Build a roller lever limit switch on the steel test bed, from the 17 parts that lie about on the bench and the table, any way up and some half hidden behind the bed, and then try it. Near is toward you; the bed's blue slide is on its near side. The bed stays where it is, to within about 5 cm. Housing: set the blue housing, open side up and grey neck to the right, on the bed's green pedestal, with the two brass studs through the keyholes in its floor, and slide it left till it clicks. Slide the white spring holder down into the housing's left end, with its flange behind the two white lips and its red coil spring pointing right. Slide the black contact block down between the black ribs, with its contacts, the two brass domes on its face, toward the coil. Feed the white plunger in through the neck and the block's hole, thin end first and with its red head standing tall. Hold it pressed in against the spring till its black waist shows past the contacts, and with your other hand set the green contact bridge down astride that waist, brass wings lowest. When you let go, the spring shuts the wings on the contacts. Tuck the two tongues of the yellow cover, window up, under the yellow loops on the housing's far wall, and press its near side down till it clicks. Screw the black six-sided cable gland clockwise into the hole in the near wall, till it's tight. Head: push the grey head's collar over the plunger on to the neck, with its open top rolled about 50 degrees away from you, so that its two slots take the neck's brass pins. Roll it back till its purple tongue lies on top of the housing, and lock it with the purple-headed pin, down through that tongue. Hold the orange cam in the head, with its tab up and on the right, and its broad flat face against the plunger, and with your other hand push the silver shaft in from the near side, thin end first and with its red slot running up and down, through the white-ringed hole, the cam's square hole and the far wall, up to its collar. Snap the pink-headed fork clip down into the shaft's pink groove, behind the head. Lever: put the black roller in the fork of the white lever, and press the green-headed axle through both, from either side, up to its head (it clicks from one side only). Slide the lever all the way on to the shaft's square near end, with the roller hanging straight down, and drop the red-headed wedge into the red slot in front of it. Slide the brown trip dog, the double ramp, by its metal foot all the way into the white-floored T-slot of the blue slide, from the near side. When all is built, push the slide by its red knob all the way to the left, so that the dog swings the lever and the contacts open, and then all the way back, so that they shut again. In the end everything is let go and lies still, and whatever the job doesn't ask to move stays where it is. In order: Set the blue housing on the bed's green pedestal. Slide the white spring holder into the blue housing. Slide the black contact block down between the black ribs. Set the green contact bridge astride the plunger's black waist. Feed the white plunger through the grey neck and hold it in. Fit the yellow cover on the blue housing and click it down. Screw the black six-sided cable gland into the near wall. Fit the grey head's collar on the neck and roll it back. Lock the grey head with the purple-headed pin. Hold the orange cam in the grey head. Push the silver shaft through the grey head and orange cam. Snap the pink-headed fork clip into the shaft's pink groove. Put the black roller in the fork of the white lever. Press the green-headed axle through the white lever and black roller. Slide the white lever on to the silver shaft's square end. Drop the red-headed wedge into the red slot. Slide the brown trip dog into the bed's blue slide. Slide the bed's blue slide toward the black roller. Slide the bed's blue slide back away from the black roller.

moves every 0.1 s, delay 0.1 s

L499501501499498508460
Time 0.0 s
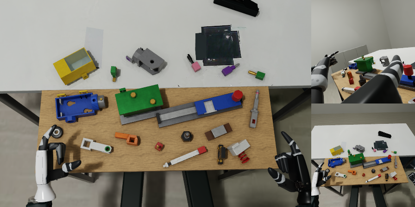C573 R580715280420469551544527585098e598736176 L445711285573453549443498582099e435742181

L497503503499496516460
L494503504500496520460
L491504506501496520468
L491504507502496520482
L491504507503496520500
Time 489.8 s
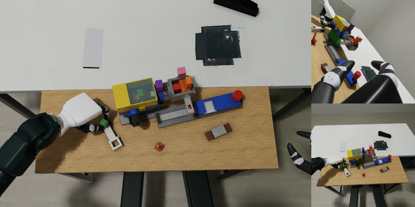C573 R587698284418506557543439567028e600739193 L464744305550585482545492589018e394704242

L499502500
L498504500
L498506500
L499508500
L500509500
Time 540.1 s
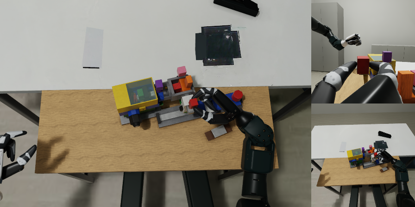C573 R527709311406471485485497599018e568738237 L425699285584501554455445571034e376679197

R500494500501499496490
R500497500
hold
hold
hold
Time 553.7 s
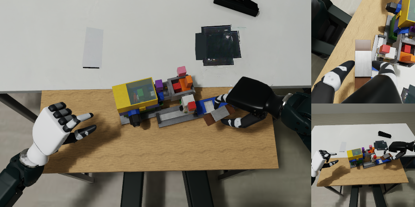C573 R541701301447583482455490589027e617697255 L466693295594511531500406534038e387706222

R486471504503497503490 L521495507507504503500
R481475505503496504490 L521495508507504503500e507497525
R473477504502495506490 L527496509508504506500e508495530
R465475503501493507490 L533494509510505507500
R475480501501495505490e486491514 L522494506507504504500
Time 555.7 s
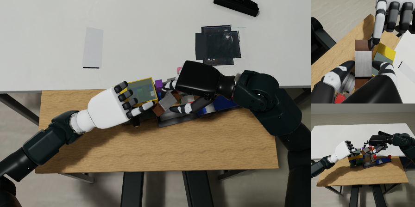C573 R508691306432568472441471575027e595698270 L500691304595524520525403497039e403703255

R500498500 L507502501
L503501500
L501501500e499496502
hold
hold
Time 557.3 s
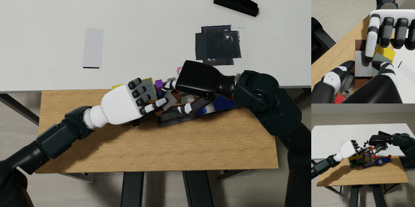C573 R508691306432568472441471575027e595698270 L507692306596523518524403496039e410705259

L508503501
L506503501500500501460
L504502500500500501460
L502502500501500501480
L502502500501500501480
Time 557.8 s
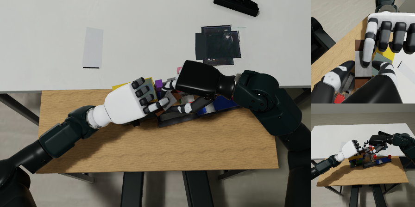C573 R508691306432568472441471575027e595698270 L509693306595523518525403496026e411705260

L502502500500500501480
L502502500
L502502500
L501502499
L501502499
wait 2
R500500500500500500523
R500500500500500500523
R500500500500500500517
R500500500500500500505 L499496500
L499496501
L499496501
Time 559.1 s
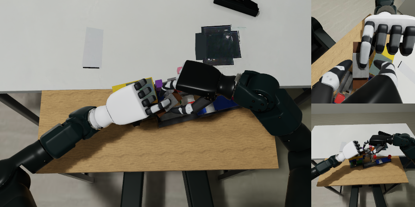C573 R509691306432568472441471575037e595698269 L510695306595526518527404496026e411705260

L499497500
L499497500
hold
hold
hold
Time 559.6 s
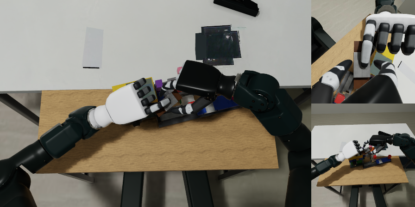C573 R509691306432568472441471575037e595698269 L509694306595525518526404496026e411705260

hold
L492502496493499497490
L484504492485498495490
R508492503 L480509490481498495490
R517484507 L479511490481497495490
R515484507507503500500 L480508491481497494490
R510488507515508501500 L480506492481497494490
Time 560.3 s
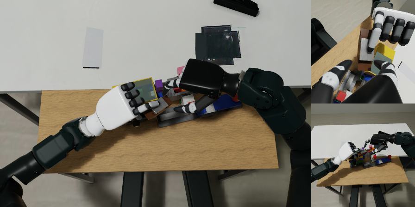C573 R511688307431567473441470575037e597697269 L503694303597519514516404521026e405707253

R503494502518509501500 L481504496481497493490
R501498499517508502500 L481503498482497493490
R500499499516508502500 L482501502483497492490
R499500499516509502500 L482499506483496492490
R497499499516508502507 L483498512484495491490
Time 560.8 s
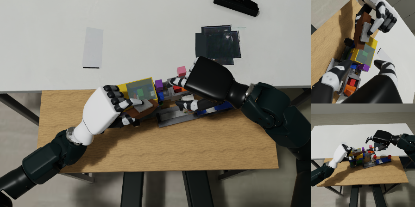C573 R512683309428569505453446570037e600700266 L494693303599509514500414552026e400709245

R496500498515508502507 L483496516485495490490
R495500497515508502505 L485495521485495489490
R494500496516507503500 L486494525486494488490
R493500497516507503500 L488493528487494487490
R493501498515508503500 L490494530488495486490
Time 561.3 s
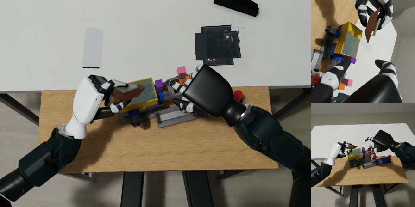C573 R511682310430562534463427558041e600705263 L486689312598495521481431570026e399709244

R493501497515507503500 L493494531489495486490
R492500497516507503500 L496493532489495485490
R492501498515508503500 L501491531490496484490
R492501498515507503500e478528486 L505491530490497484490
R492501498515507503500e476529483 L512490526491497483490
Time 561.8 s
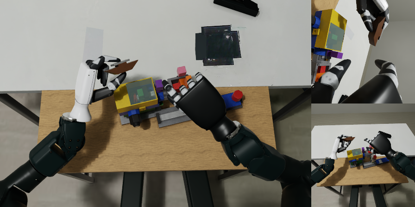C573 R509680311437544564474410535042e594715259 L482686329590474534458459581026e408715249

R490503498514507503500 L518488522492497483490e538517516
R490504498514507503500 L527487504494500482490
R491502500514507503500 L532486488495501481490
R494503500507504503500e480519485 L523491486497502487490
R495504501507504502500e479519484 L515498481498502492490
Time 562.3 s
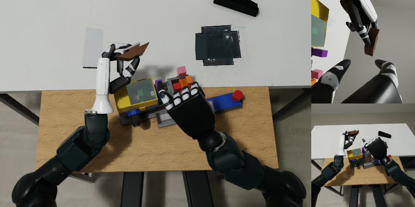C573 R506679311445522581479403512042e585725253 L491680333579454541447482583026e424723254

R495502501509505502500 L506501479499501494490
R493505500508504502500 L506503477499502495490e500508489
R496503500504503502500 L505504485499502497490e498503494
R497502502505504502500e484511488 L504504487499502498490
R497501502509505501500e481512487 L501503488
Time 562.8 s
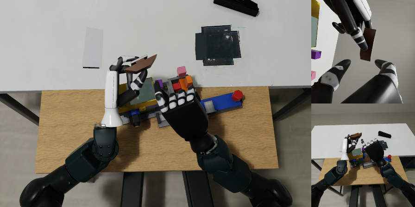C573 R504678311451508587482402499042e578730248 L494679325575448540447489584026e427727250

R495504502507504501500 L501504488499501498490
R495505502505503501500 L501504490
R496501504504502501500 L501504494
R496501505503501501500e484505494 L501503497
R496500506e483505494 L501502498
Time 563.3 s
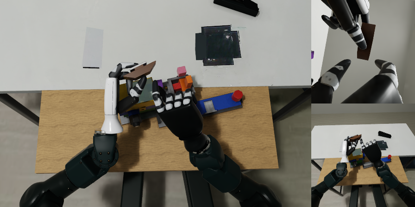C573 R503678313456497590483402489042e572734245 L494680322574446540448491585026e426728248

R495501506501501501500 L501501498
R495501503 L501501498
R497501501
hold
hold
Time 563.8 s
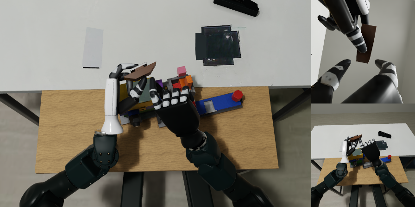C573 R502679315457496590483402488042e568735244 L494680321574446540448491585026e426728248

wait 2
R498498506501500501500
R496498511
R495498512500501501500
R495496509e486499502
R495497507e486500500
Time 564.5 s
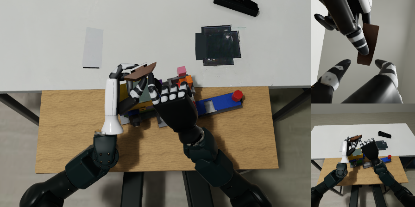C573 R501679318458495591484402487042e566734245 L494680321574446540448491585026e426729248

R493499506
R493499506
R495498505
R497498505
R497498505
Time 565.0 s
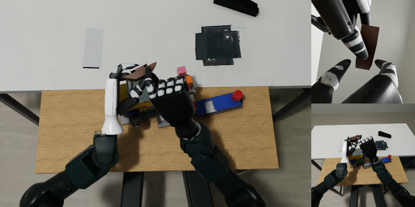C573 R499679321458495591484402487042e562733246 L494680321574446540448491585026e426729248

R498498504500499501460
R499498501500499501460e495501499
R500499500500500500478e496501498
R500500500499500501478
R500500500500500501478
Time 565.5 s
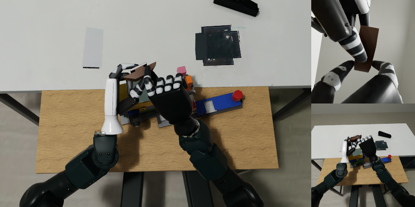C573 R498678322457494590484402487028e561733247 L494680321574446540448491585026e426729248

hold
hold
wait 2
L501500500500500500522
L501500500500500500522
L500500500500500500517
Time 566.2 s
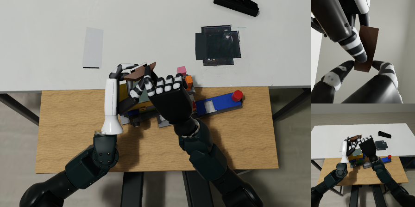C573 R498678322457494590485402486028e561733246 L494680321574446540448491585030e426729248

L499500501500500500505
hold
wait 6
L492506495
L483513490
R503497499494501498490 L473519486500499503500
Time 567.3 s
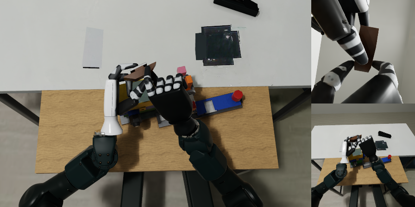C573 R498678322457494590485402486028e561733247 L493681320574445539448491585036e424728246

R507493497489501496490 L469521484500498507500
R508490495489501496490 L469518484500497508500
R511489494491501496490 L468515483501497509500
R512492493490501496490 L468511482501497510500
R515493493490501495490 L465511482501497511500
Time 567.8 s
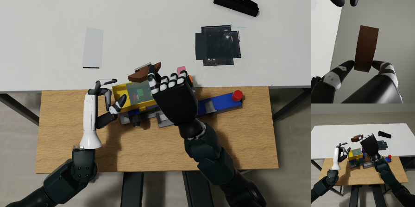C573 R502677321460514591479402506028e563732248 L479688313578452541447484583036e411727234

R509494495494500497490 L478507488500498507500
R510495495494501497490 L477508488500498507500
R513499494490501496490 L473508485501498509500
R516496492490501496490 L465509482501497511500
R510495495495501497490 L477507489500497508500
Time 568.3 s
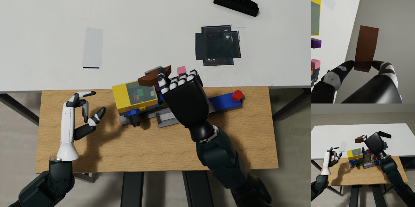C573 R508677319463532587474406523028e566729251 L466691306582462543446476581036e398720224

R510496495495501496490 L478507488500498507500e485487477
R514501494491501495490 L474506484501498508500
R518498493490501495490 L465508482501496511500
R511497495495501497490 L477507489500497508500
R511497495495501497490 L477507488500498508500
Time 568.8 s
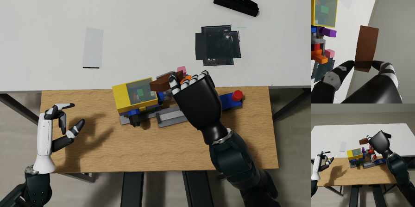C573 R514678316466546582470412537027e569726255 L455693300585471545447467578036e389712213

R514503494491501496490e515485513 L472506485501497509500
R519501494490501495490e519481516 L463509483500496511500
R514498497495502496490 L476507489500497507500
R514499497495502496490 L476507489500497508500e493484479
R515504495491501496490 L472506485501497510500e493480475
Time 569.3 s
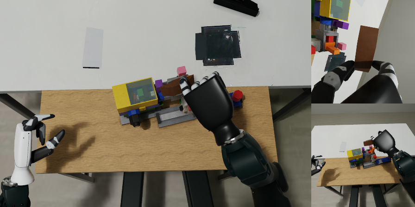C573 R520679313470560574466420550027e575720260 L442695293586481548449459576036e382700203

R520505495489502495490 L464508482500496513500
R514500497495502496490e519484510 L476508489499497509500
R516503496493502496490e528479510 L476507489500496511500
R524511494487502494490 L472506485502495514500e497479479
R523506498491503494490 L476505488501496512500e498485481
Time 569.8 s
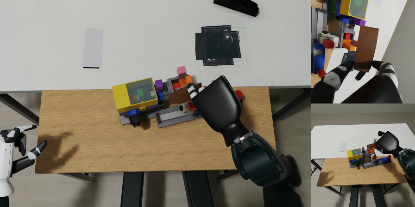C573 R525683310473572564463431562027e581715264 L432697288586493551453450573036e379691195

R536505503493506491490e560447505 L487505494499498505500
R537510500488505492490 L497503498
R537519498486505491490
R537518501487506492490
R526515500490504494490
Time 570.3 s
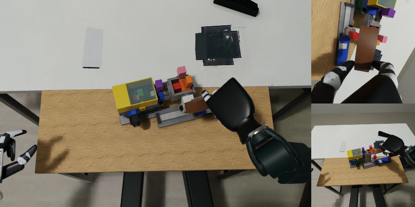C573 R535691307481587545460451578027e606694266 L426698285584500554455445570036e378687190

R522519500491503494490 Le502505496
R520528498488502494490 Le502506496
R519528498488502495490
R518531499489503495490e515495490
R516535499489502495490e514494491
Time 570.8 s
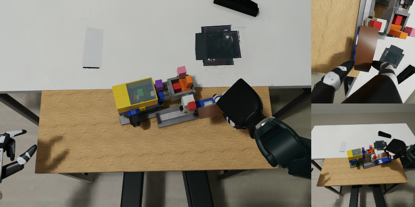C573 R545703306491596526459472587027e613692262 L425698285585501553456445571036e379688189

R519536500488503495490
R514520502493503497490
R510524501494502497490
R508532500492500497490
R509540500490501496490e503505495
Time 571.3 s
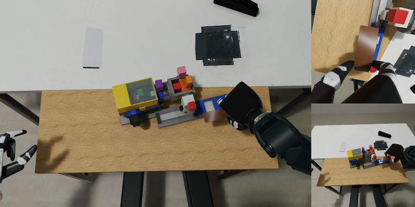C573 R550716306497599513461487591027e616692259 L426698285585501553456445571036e379689189

R506528499493501498490e503499497
R505525501495501498490
R505528504495501498490
R504533502494501497490
R501526499495500498490
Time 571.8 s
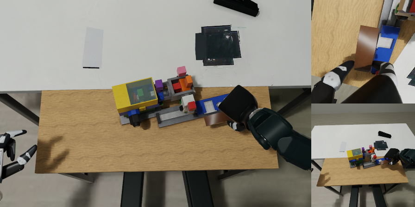C573 R553729307500600503462497592027e617694257 L426698285585501553456445571036e379689189

R500521500497500499490
R500519501498500499490
R500518501497500499490
R499516500
R499512500 Le502505497
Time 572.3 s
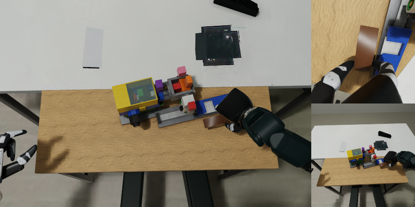C573 R554740308502600497463503593027e615698257 L426698285585501553456445571036e379689189

R499508499 Le502505497
R500507501e499498502
R499506503499500499490e498497504
R500506504
R498503506
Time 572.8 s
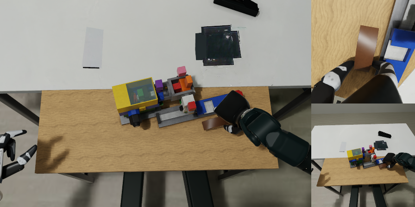C573 R554745308503600495463506593027e614699256 L426698285585501553456445571036e379690189

R498504504
R498502502
hold
hold
hold
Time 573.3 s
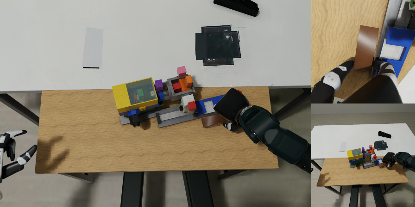C573 R553746310502600495463505593027e613700257 L426698285585501553456445571036e379690189

hold
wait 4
R499500502499499499490
R497501505
R495500507498499500490
R495499505
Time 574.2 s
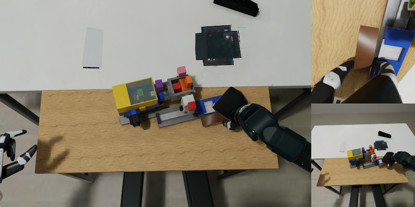C573 R553746311503600494462507592027e612699258 L426698285585501553456445571036e379690188

R497498503
R498499500
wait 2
R499500501
R498500502
R498500503
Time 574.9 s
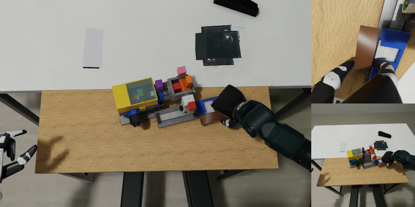C573 R552746312503600493462508592027e611699260 L426698285585501553456445571036e379690188

R498500503
R498500504
R498499504
R498499504
R498499504
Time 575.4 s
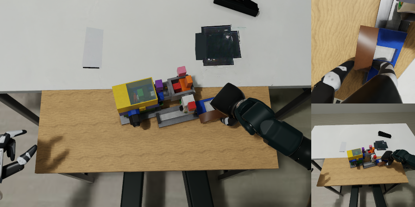C573 R552746313503600493462508592027e610699260 L426698285585501553456445571036e379690188

R498500503
R498499503
R498499503e499494504
R498499504e498494504
R499497506
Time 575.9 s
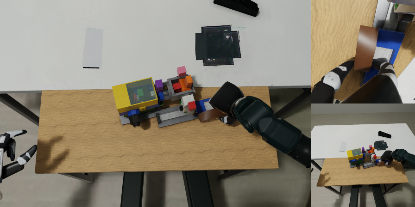C573 R551746315504600492461509592027e609698262 L426698285585501553456445571036e379690188

R499497506
R498498506
R497499508
R496499509
R496499509
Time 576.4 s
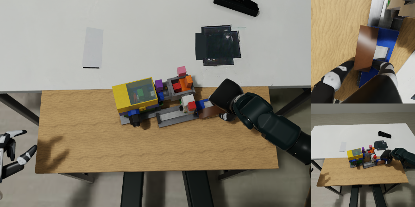C573 R551746317504600492462509592027e608697263 L426698285585501553456445571036e379690188

R497499508
R497498508
R497499508
R497499509
R497499507
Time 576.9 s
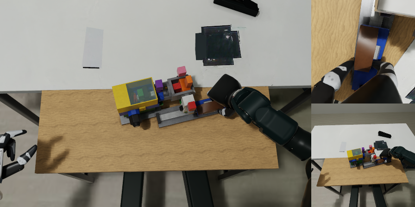C573 R550746321503600492462508592027e606697265 L426698285585501553456445571036e379690188

R497499506
R498499505
R498498505
R498499503
R498499502
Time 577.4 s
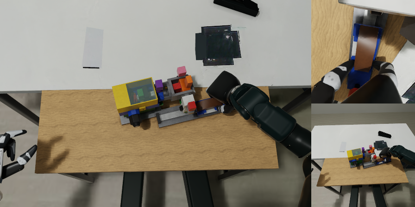C573 R549746323504600492462508592027e604696266 L426698285585501553456445571036e379690188

R499499502
R500500500
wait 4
R501500500
R501500500499500500517
R501500500499500500517
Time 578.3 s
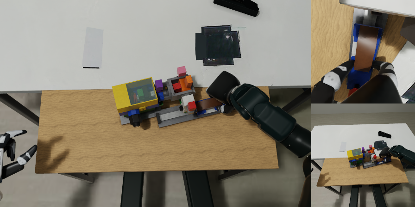C573 R549746323503600492461508592027e604696266 L426698285585501553456445571036e379690188

R501500500500500499514
hold
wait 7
R500500502
R499500503
R498500504
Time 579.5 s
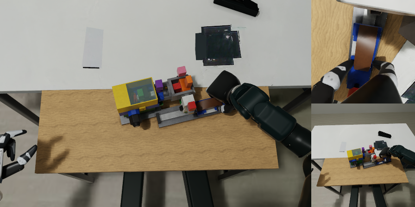C573 R549746323503600492462508592031e604696266 L426698285585501553456445571037e379690188

R500500500
R500500500
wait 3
R501490502499500501500
R501479503499501503500
R511474505497503509513
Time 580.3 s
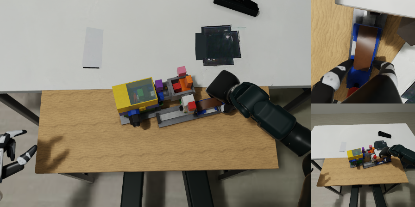C573 R549746323504600491461509592032e604696266 L426698285585501553456445571037e379690188

R522475506496504514513
R534482507497506515507
R539487506497507515500
R539494502497507514500
R538497501499508515500
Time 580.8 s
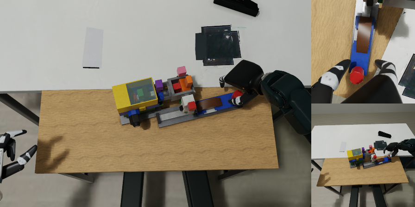C573 R557732326476596488465503593042e613692262 L426698285585501553456445571037e379690188

R532501499500508515500
R529507498500508515500
R516515496499505510500
R506519495498503505500
R497517495499501503500
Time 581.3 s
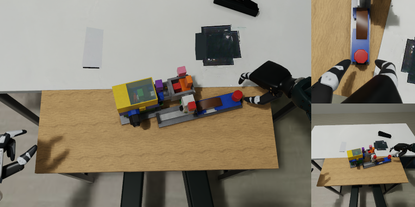C573 R568732327454589493475495597042e620695253 L426698285585501553456445571037e379690188

R494512497
R494510497
R495509498
R495509499
R495509499
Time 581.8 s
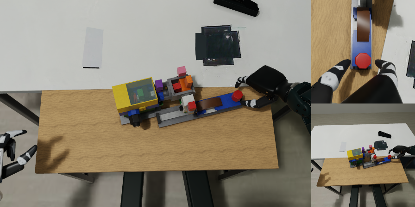C573 R566737327452587493476494597042e619698252 L426698285585501553456445571037e379690188

R496508498
R497505499
R499503499
hold
hold
